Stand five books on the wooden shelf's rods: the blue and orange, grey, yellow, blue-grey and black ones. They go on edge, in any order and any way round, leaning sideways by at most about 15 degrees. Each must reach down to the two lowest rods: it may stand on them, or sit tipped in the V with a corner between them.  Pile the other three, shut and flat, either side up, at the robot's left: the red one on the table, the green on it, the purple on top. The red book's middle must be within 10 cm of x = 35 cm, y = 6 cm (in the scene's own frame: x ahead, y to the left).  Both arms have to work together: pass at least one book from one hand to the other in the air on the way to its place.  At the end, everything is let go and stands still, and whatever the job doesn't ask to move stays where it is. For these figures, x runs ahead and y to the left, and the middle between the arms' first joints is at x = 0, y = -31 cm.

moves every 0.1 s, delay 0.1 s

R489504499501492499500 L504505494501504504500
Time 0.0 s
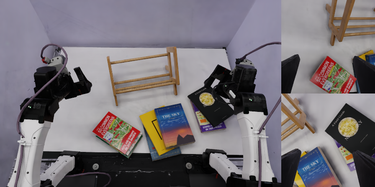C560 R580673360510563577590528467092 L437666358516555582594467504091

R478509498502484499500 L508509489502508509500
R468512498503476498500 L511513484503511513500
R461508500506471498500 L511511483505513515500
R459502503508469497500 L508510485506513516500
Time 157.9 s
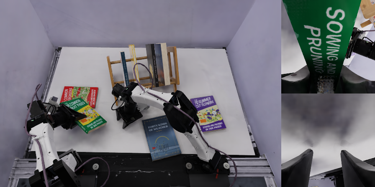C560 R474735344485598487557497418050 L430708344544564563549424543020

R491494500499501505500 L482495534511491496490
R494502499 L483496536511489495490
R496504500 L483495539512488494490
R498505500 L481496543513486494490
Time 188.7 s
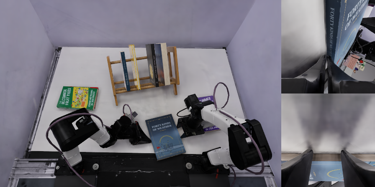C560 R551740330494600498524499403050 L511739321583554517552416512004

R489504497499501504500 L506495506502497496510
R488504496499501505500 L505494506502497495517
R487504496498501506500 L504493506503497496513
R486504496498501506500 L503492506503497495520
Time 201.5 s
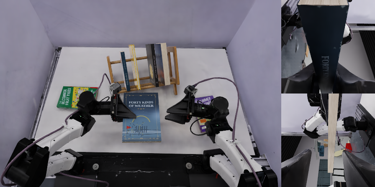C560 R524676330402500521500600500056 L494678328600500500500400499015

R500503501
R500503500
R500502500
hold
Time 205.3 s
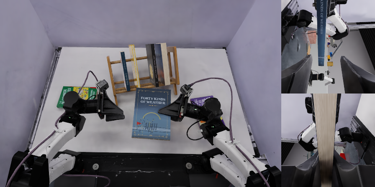C560 R519676333405502532507599514015 L482675329600498502499400495048

R508492520514508479490 L498511495495502501500
R505494523512510478490 L498509497496501501500
R502495527511511476490 L499507498497501501500
R500495530510512475490 L499504499
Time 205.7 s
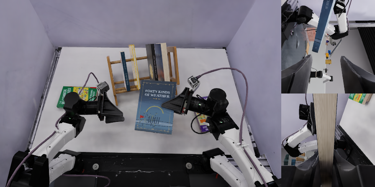C560 R521671340411513543526592528015 L482676328600499500499400498048

R496493530509512474490 L499503500
R496492530509512474490 L499503501
R496489530509512473490 L500502501
R496486531510512473490
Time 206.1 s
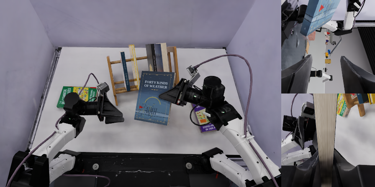C560 R518667348420529553550580532015 L481677328600499500499400499048

R497484532510513473490
R497483532510513473490
R498482532511513473490
R498481532511512473490
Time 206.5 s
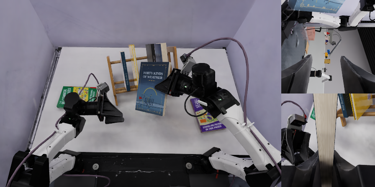C560 R515662356435543563572562532015 L481677328600500500500400500048

R499482532511512473490
R499482532511512473490
R500485531511512475490
R501488530511511476490
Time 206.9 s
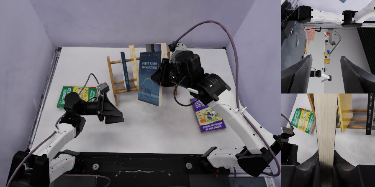C560 R511657364452551572587539530015 L481677328600500500500400500048

R502491528511511479490
R502493528511510480490
R500495528511510482490
R498495529511509484490
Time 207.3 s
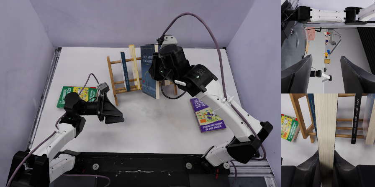C560 R510657372468553579595518526015 L481677328600500500500400500048

R497498530511509486490
R496501531511509487490
R495505534510507491490
R493506539509506496490
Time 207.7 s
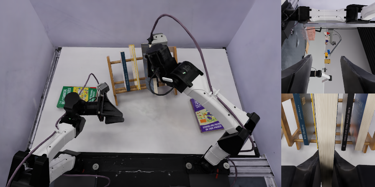C560 R509662378482554582598501521015 L481677328600500500500400500048

R491506542509504500490
R492509544508503502490
R495505535507503502490
R495509533505502502490
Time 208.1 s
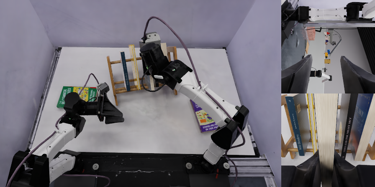C560 R507667388484551585598499519015 L481677328600500500500400500049

R493509529504501502490
R492510529504500502490
R494507524504500502490
R495506522504500502490
